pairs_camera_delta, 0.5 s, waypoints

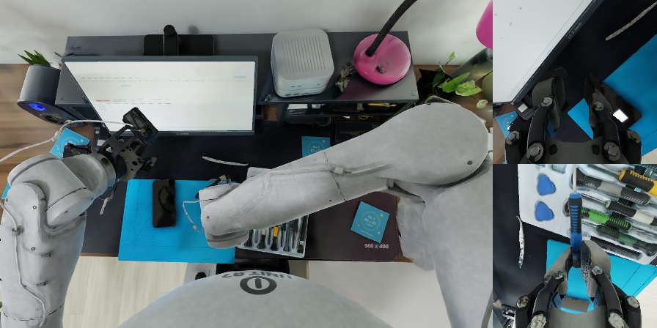R 0 99 693, 17 4 98, 19 98 -7, 10. L -232 -30 637, 31 -30 90, 69 73 0, 22. Camera 757, -2 -23 -97

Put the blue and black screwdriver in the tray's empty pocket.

R: position x=+76 y=+67 z=-22 rotation rx=-6.5 ry=-4.1 rz=-32.8 grip=-10 | L: position x=+77 y=+9 z=+43 rotation rx=-5.8 ry=-9.8 rz=+25.0 grip=-1
